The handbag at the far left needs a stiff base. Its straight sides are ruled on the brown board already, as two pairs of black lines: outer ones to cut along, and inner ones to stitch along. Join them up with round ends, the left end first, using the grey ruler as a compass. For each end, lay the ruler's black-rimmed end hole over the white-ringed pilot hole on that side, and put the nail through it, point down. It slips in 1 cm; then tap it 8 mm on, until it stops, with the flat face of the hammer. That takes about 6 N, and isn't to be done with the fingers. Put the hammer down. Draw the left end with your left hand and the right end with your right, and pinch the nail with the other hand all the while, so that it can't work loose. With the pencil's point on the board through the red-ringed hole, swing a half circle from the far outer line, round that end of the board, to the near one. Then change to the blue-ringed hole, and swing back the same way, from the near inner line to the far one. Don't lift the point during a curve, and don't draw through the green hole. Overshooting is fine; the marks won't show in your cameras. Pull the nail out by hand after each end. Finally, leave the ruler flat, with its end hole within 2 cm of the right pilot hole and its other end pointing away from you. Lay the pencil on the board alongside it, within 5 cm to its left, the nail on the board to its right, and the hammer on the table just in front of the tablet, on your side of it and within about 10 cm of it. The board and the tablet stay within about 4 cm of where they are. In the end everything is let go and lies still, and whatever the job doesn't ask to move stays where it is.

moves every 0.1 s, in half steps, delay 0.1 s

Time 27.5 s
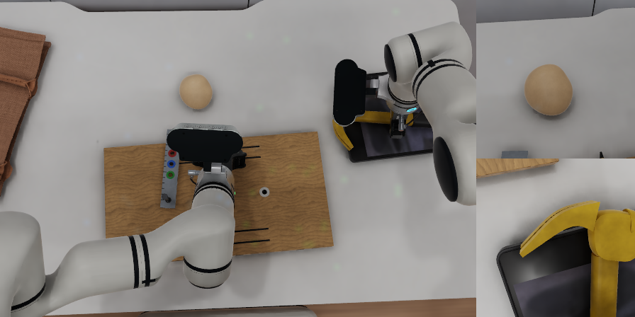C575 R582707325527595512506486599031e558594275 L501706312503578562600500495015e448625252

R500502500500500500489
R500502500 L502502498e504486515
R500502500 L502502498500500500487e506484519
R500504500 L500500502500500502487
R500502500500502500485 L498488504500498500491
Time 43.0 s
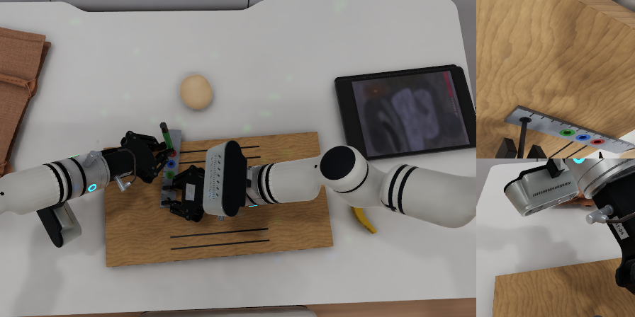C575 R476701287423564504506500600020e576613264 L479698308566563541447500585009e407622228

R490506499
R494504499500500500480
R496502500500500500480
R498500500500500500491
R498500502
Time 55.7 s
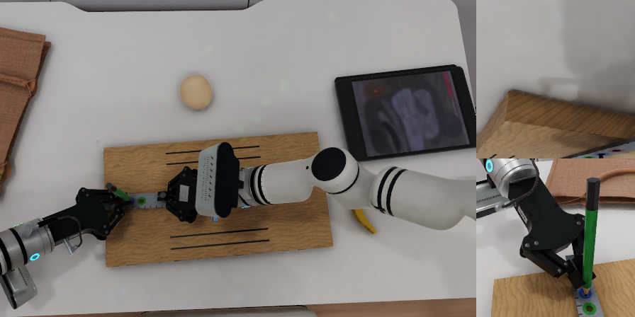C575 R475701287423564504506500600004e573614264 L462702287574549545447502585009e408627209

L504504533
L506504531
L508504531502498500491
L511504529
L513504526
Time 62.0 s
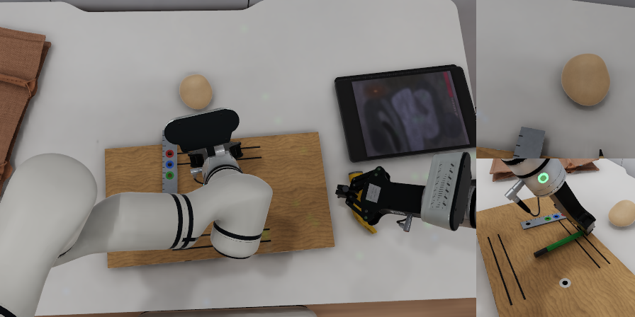C575 R548689288428564525533501594004e620599233 L497705312488585552597500522015e460609264

R496494503 L498504496500500500507
R496496503
R498496502
hold
hold
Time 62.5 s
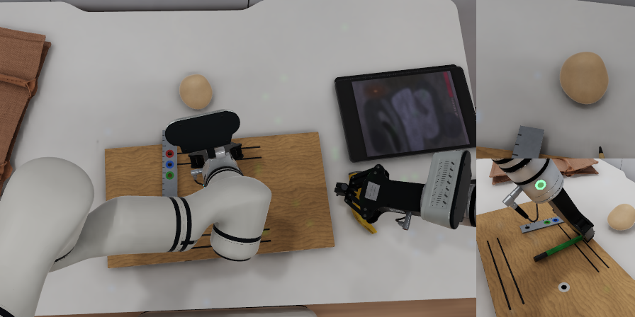C575 R547689288427564525533500595004e620598233 L497706311488585552597500522019e459610263

hold
L503484492
L504468482
L483458470492506499500
L458454461484514500500
L422458462478520499519
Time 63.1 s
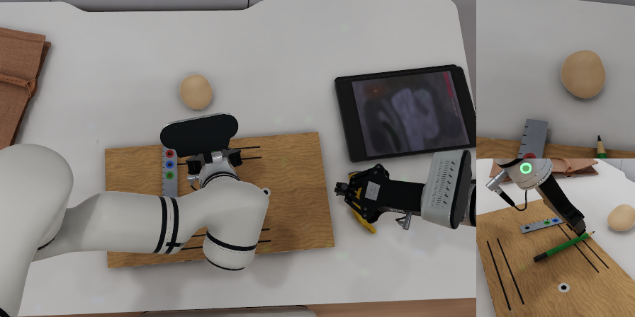C575 R547689288427564525533500595004e620598233 L492697303492589545599501514022e448605266

L404464458474526497519e348460506
L417476472480518496511e378474491
L446486481488508497500
L479492489494504497500
L494496497
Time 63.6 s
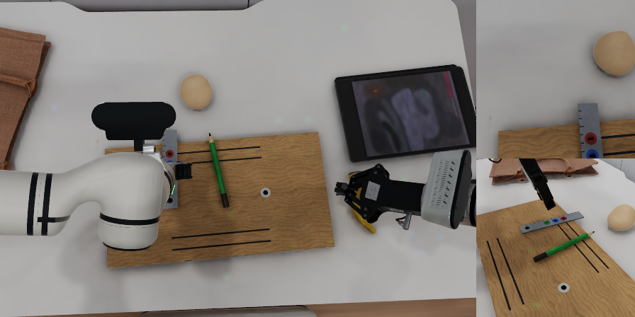C575 R547688288427564525533500595004e620598233 L477693298499594535600501502037e429599268

hold
L504500498
L504500498
L504500498
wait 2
L502510502
L501522506
L499536508
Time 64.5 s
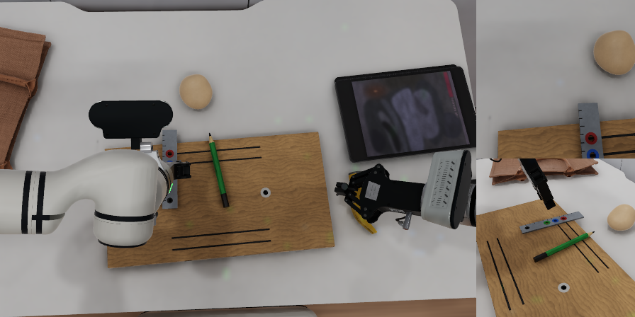C575 R547688288427564525533500595004e620598233 L478694299500594535600500502037e428600267

L501542510500498500500
L501540510
L501534508e508532487
L499526506e506528487
L500520504
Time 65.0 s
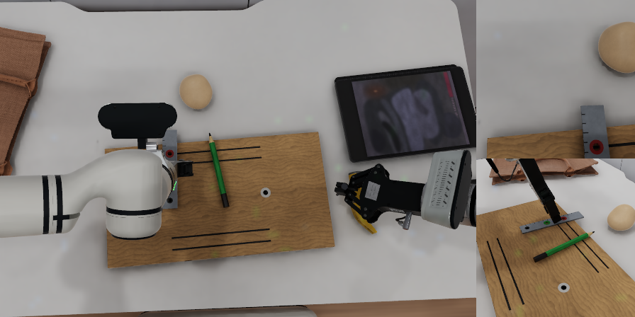C575 R547688288427564525533500595004e620598233 L478704301499594534600500502037e430605265

L499514506
L500512504
L498508502
L498504500
hold
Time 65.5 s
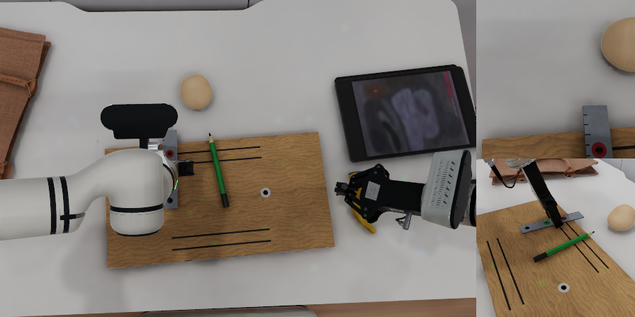C575 R547688288427564525533500595004e620598233 L479705302499594534600500503037e431607264

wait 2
L498502500500498502491
L498502500500498500491
L500500502500500500495
L500500502
L498500500500500500483
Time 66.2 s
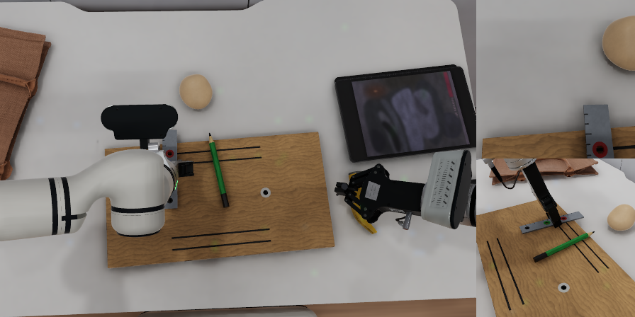C575 R547688288427564525533500595004e620598233 L478706302499594534600500503027e431607264

L500500500500500500483
L500500500500500500486
L500500500500500500487
L500500500500500500487
L500496500
L500492500
L510482501500498500490
L520474504
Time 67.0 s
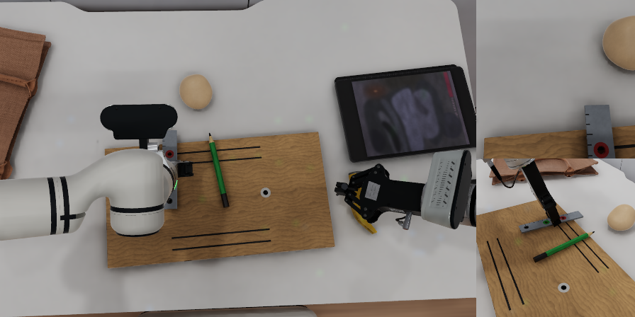C575 R547688288427564525533500595004e620598233 L478704302498594534600500504026e434607264

L564482508500492496490e548514504
L598494508501488494490e585528500
L625504503501488492490
L626506505501486494490
L618504504501488494490
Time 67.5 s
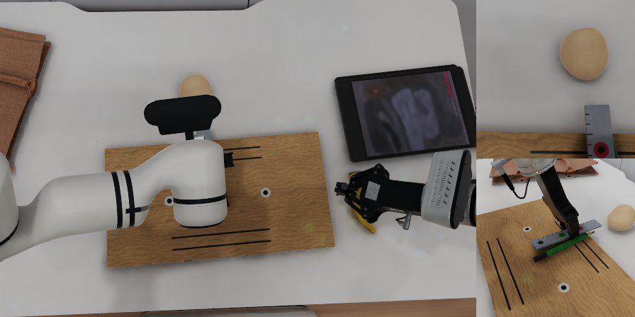C575 R547688288427564525533500595004e620598233 L501703305498594535599496515026e450609264

L606504503501490494490
L572502501500492496490
L549500498
L522500499
L510500499e512490501
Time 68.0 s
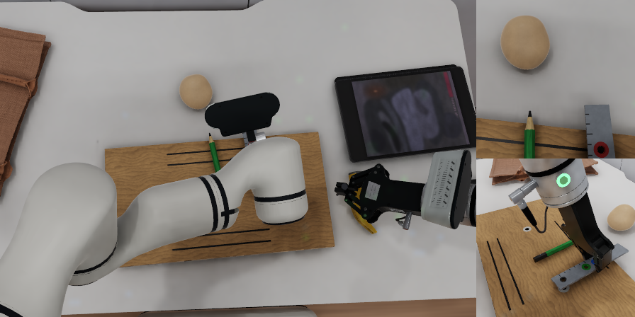C575 R547688288427564525533500595004e620598233 L517703306499594535598493521026e469609261

Le503490504
L500498504
hold
hold
hold
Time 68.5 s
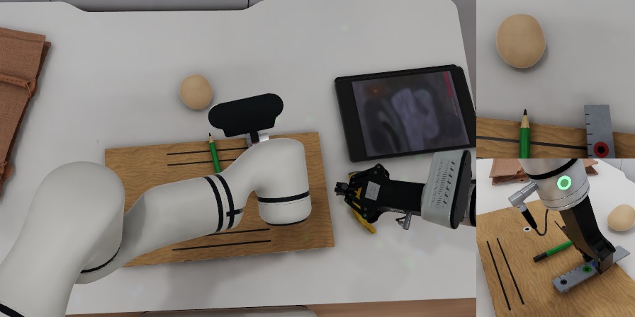C575 R547688288427564525533500595004e620598233 L518704306499594535598493520026e470608261

hold
L500504500
L500510500498498500490
L498512498
L502510496
L502506498
Le503490504
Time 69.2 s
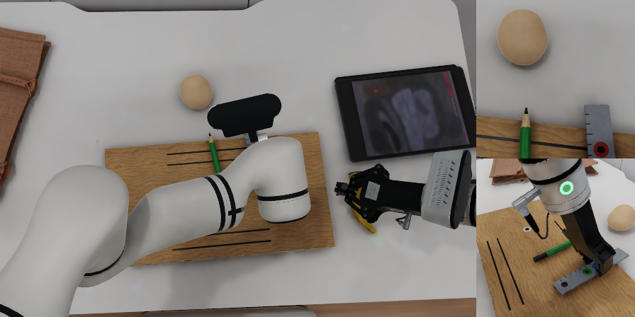C575 R547688288427564525533500595004e620598233 L517705306499594534597493522026e471608260

L502500498500502500514e503486506
L502498502500500500512
L500498502500500500509
hold
L499486492
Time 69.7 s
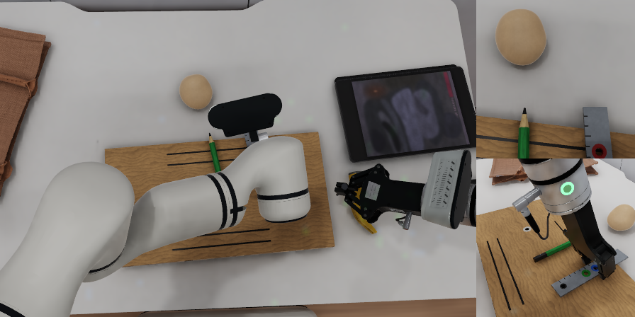C575 R547688288427564525533500595004e620598233 L518705306499594534597493521037e468606263

L497470488
R477504503500506498497 L475462477503526494483e420466545
R457508505500510498497 L449460468503548490483e363462554
R419512504500516500497 L410468457507566489489
R392518509500522500497 L403470454514578484500
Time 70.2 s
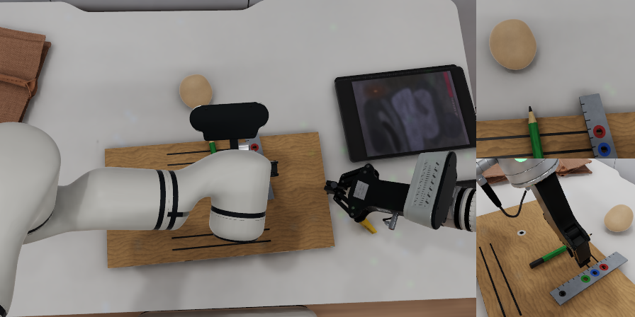C575 R537692290432566532543500590004e617601235 L508695297522591536597485479020e441599265

R384510508502520502497 L390476443518578484500
R398508512504518502497 L392472445522576483500e289476412
R428504510504512502497 L390474441528574483500e309474378
R449500504502506502497 L386476446531564479500
R478502501 L394480445532558482500
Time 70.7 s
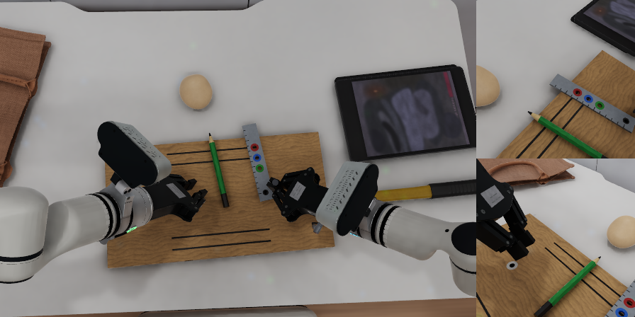C575 R520694292436565542554499584004e612608239 L487688284558576530559486420020e402593251

R488498501 L403482454534550484500
L432490466524532489500
L454496476513518493500
L483494490507508495500
L492500497
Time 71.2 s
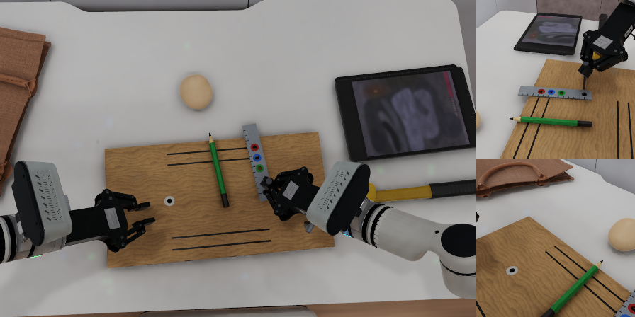C575 R518694292436564542554499584004e611608240 L472684277572564526533501406020e389589234

hold
hold
hold
R500504498
R500506498500500502497
R500510498
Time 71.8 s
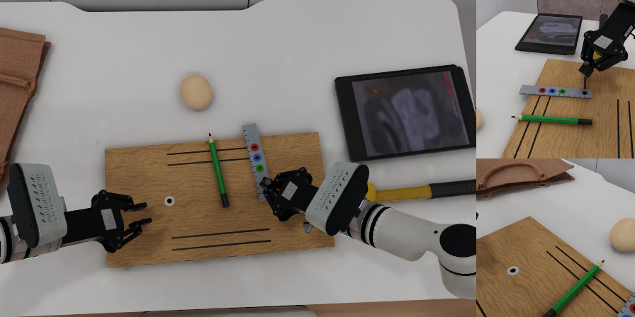C575 R518694292435564542554500584004e611609240 L472684277572564526533500406020e389589234

R500510498
R498510498
R500510500e496514485
R500510500
R500510500
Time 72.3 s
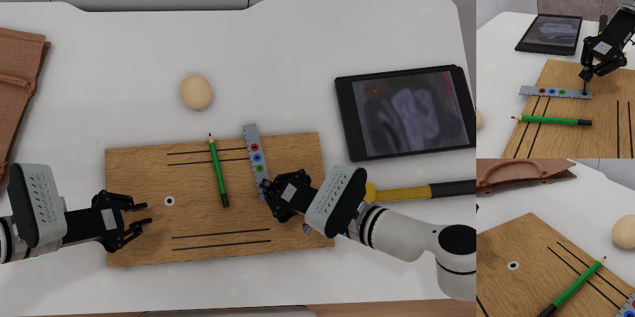C575 R518697292435564542554500584004e610612238 L472684277572564526533500406020e389589234

R500510500
R500510500
R500506500
hold
hold
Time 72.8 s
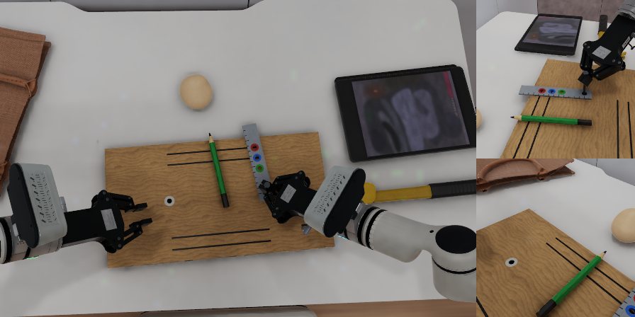C575 R518699292435564542554500584004e609613237 L472684277572564526533500406020e389589234

hold
R500498500502500502521
R500498500502500502521
R500502498500500500515
hold
hold
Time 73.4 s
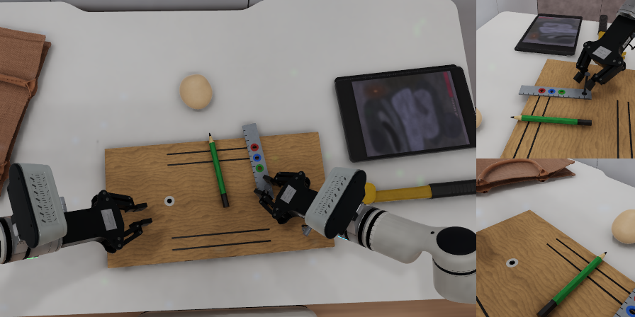C575 R518699292435563542554500584023e610613236 L472684277572564526533500406020e389589234

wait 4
R507492495
R515486490
R534476484500500496500
R547470479501498494500
R570480484499494476525
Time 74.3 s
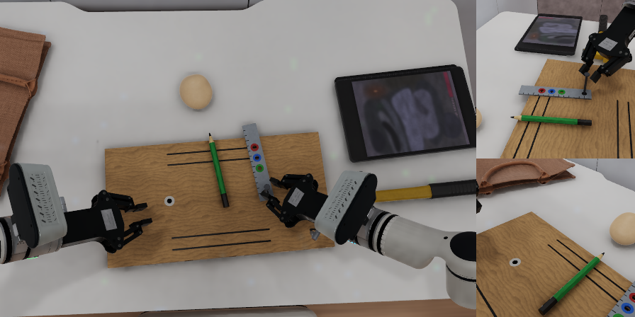C575 R525694287437566540553499585028e612602241 L472684277572564526533500406020e389589234

R590492491499490460525
R606490521503482444514
R620498526498476433500
R615488546498468431500
R605486549496466433500
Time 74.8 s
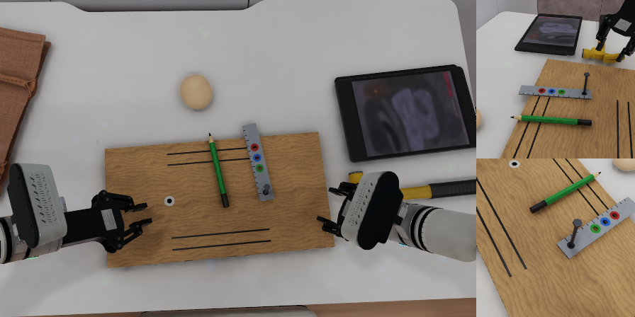C575 R557698284477594524529484594047e597576262 L472684277572564526533500406020e389589234

R593488545491462437500
R586494537485460440500
R571496531480462449500
R562502522475464455500
R539506511480474467500
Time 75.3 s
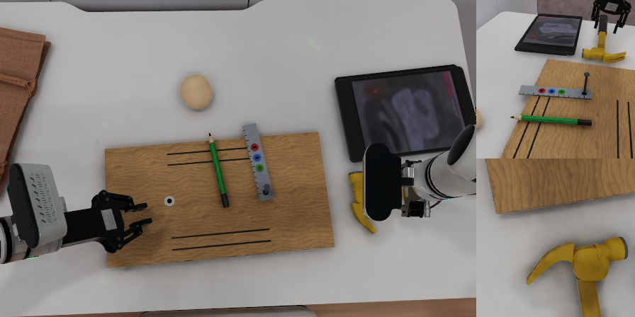C575 R584697290521597506495495600047e560564277 L472684277572564526533500406020e389589234

R514508504486482480500
R508506497493492491500e478516497
Re504502500
hold
R503498504
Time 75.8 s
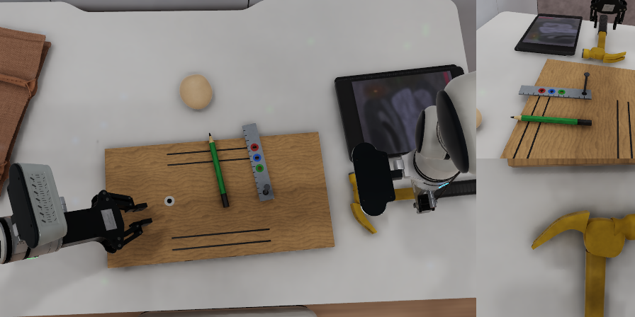C575 R585698290527596503489500599047e548570276 L472684277572564526533500406020e389589234

hold
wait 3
R502510500
R504520500
R506532501
R508540501
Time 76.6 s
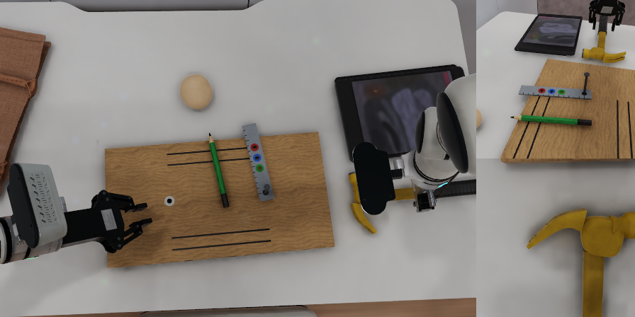C575 R586703291527596503489500599047e549573277 L472684277572564526533500406020e389589234

R510538497
R509532495
R508526499
R506524499
R504520497
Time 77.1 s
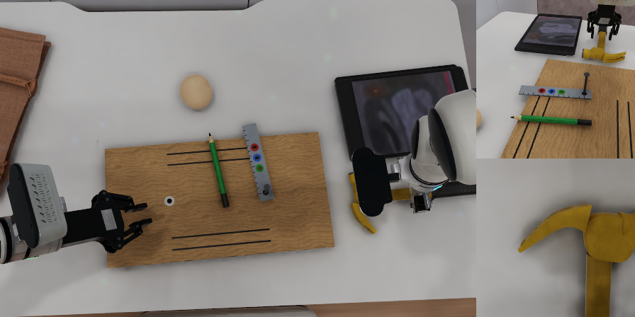C575 R588709291527596503489500599047e551580277 L472684277572564526533500406020e389589234

R504516497
R502510498
R500504498
hold
hold
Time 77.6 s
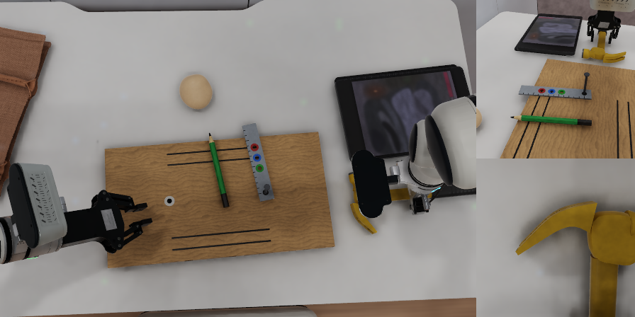C575 R589712291527596503489500599047e552582277 L472684277572564526533500406020e389589234

hold
R500500498500502500477
R500500498500502500477
R500500500500500500487
hold
hold
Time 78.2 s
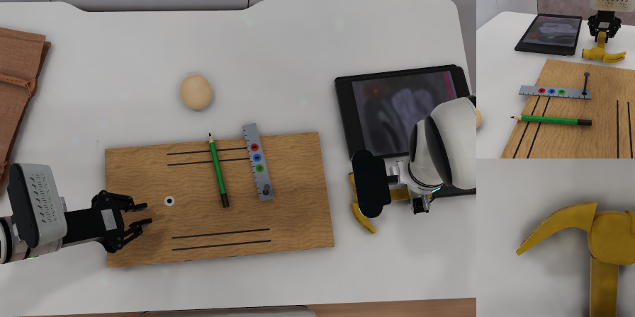C575 R589712291527596503490500600025e552582277 L472684277572564526533500406020e389589234

hold
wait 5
R500500500500500500484
R500500500500500500484
R500500500500500500488
R500500500500500500488
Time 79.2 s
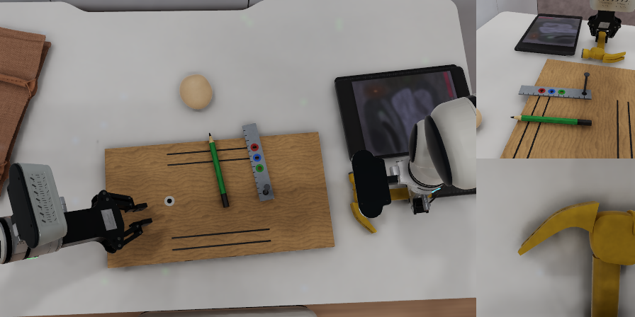C575 R589712291527596503490500600022e552582277 L472684277572564526533500406020e389589234

R500500500500500500488
R500492500
R500484500
R498470504502502502490
R495460507504506502490
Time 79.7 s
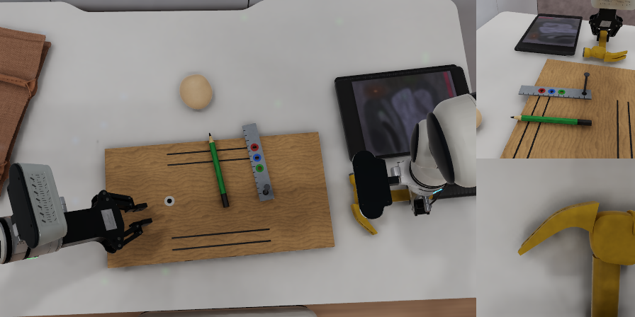C575 R588709290526596502491500600022e553578277 L472684277572564526533500406020e389589234

R477456509507524513490
R456456511511540524490
R438452513512564534490
R428450514509580541490
R418452514505582545490
